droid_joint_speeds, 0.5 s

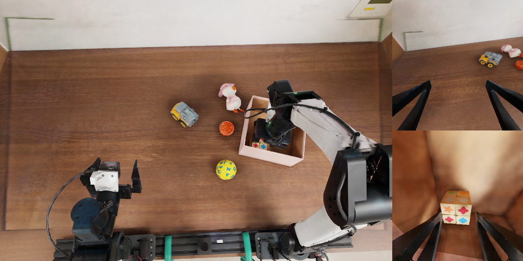R joints 6 104 69 -57 -7 18, 306 -200 61, -6 13 -99, -23 -97 -12, 60. L joints 0 2 7 -23 2 6, 226 241 158, 95 -3 -30, -6 -99 -10, 99. Camera 69 26 794, 36 -1 -93, -3 -100 0

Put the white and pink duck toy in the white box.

[0.15, 0.17, 0.81, -0.66, 0.15, -0.20, 0.40, 0.00, 0.00, 0.00, 0.00, 0.00, 0.00, 0.00]
